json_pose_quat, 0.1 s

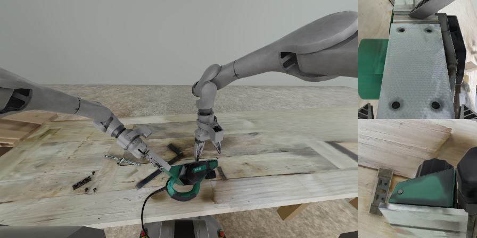R 308 -120 119, -12 -15 -98, -37 92 -9, 119. L 226 88 135, -35 -79 -50, -49 -30 82, 85. Base. Camera -117 27 610, 84 0 -54, 1 -100 1
{"right": {"position": [0.308, -0.120, 0.119], "rotation": [0.073, 0.185, -0.978, 0.062], "gripper": 0.119}, "left": {"position": [0.226, 0.088, 0.135], "rotation": [0.498, 0.807, -0.318, -0.022], "gripper": 0.085}, "base": [0.000, 0.000, 0.000]}

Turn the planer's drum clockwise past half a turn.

{"right": {"position": [0.306, -0.127, 0.121], "rotation": [0.073, 0.185, -0.978, 0.065]}, "left": {"rotation": [0.497, 0.807, -0.318, -0.022], "gripper": 0.060}}
